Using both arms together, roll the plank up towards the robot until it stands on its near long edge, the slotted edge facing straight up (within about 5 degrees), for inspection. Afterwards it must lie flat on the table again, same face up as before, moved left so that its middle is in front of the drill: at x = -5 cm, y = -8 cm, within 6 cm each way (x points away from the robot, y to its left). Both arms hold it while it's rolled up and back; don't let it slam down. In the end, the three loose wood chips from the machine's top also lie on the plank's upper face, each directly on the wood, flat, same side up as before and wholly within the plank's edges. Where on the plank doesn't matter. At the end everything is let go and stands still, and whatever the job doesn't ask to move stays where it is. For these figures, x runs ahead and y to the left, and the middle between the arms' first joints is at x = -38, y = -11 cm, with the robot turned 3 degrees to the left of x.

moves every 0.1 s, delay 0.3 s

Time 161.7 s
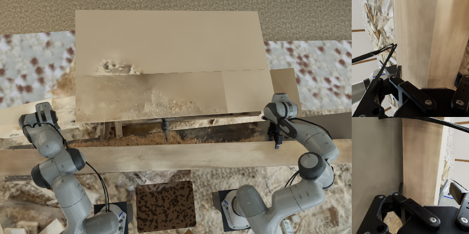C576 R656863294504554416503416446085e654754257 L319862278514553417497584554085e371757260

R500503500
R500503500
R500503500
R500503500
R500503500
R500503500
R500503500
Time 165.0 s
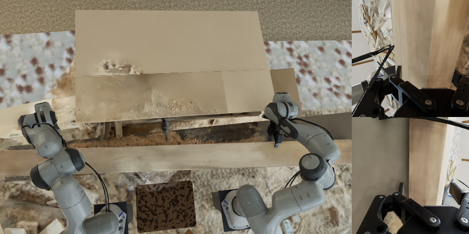C576 R656863298503560420503420440085e654753256 L318862279513557419497582557085e371755259

L500505508506500500500
L500500500500500500500
L500500500
L501497493
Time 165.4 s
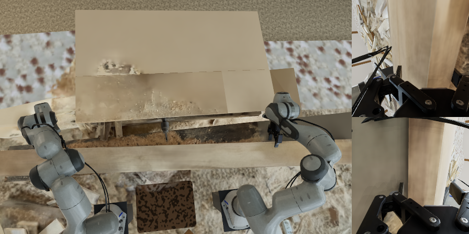C576 R656863298503562422504422438085e654752255 L318863279513559420497580559085e371754259

L501495493
L501497495e501494498
L501499498
hold
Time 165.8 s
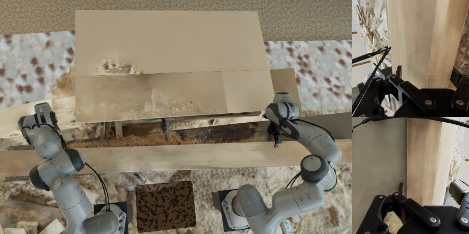C576 R656863298503562422504422438085e655752254 L318863279513559420497580559085e371754259

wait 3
L501501499502500500500
L501502499
L500503501505500500500
L500503502505500500500
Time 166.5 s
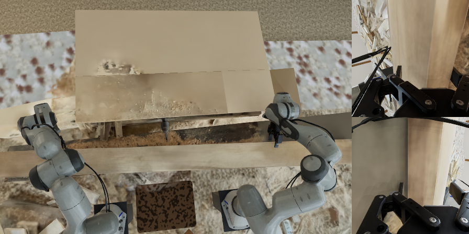C576 R656863298503562422503422438085e654752254 L318862278513559421497580560085e371752258

L500504504506500500500
L500503506506500500500
L500503507505499500500
L500503507505499500500
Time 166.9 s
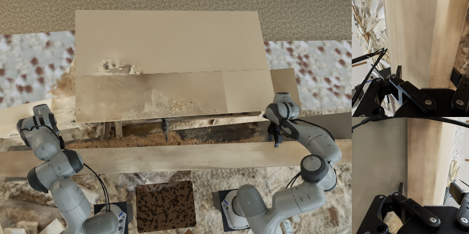C576 R656863298503562422503422438085e654752254 L318863278512564424497577564085e372749257

L500502507504500500500
L500501507504500500500
L500500506
L500499507
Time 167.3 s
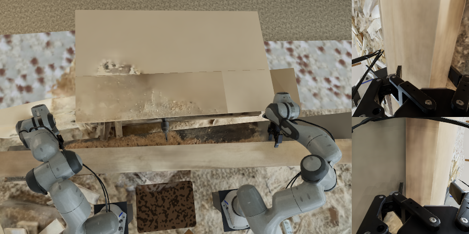C576 R656863298503562422503422438085e654752254 L318865281512568428497573568085e372748256

L500502508
L499510511
L500511510
L501509508
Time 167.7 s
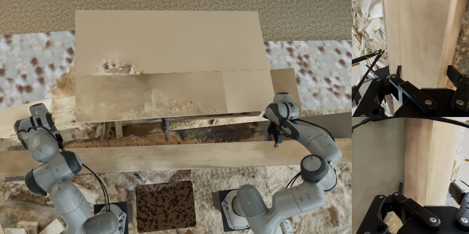C576 R656863298503562422503422438085e654752254 L318862282513568428497573569085e372747256

L501509506
L501509505
L501509505
L501509505
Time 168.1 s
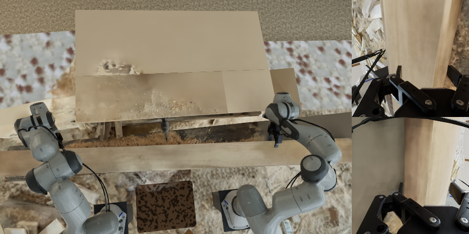C576 R656863298503562422503422438085e654752254 L317862283512568428497573568085e371748256

L501507504
L500504503
L500502502
hold
hold
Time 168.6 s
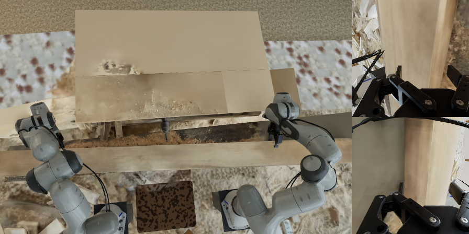C576 R656863298503562422503422438085e654752254 L318864284513569429497572570085e371749256

hold
hold
hold
R501484501508497500500 L501481501504498501500
